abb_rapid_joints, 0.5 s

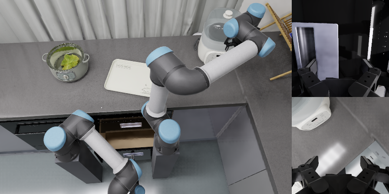R joints -241 -86 83 -87 -90 -16, 371 -695 1012, 0 -1 -100, -71 -71 0, 85. L joints -314 28 54 -54 -48 71, 63 -71 224, 94 0 35, -35 0 94, 85. Camera -409 -144 1917, 51 -4 -86, -7 -100 0
T_ROB_R: MoveAbsJ [-241.1,-85.5,82.6,-87.4,-90.0,-16.3], vmax, fine, tool0;
T_ROB_R: g_MoveTo 85.0;
T_ROB_L: MoveAbsJ [-314.0,27.9,54.3,-54.2,-47.6,70.6], vmax, fine, tool0;
T_ROB_L: g_MoveTo 85.0;

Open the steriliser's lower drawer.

T_ROB_L: MoveAbsJ [-314.8,28.0,53.4,-53.9,-48.2,71.1], vmax, fine, tool0;
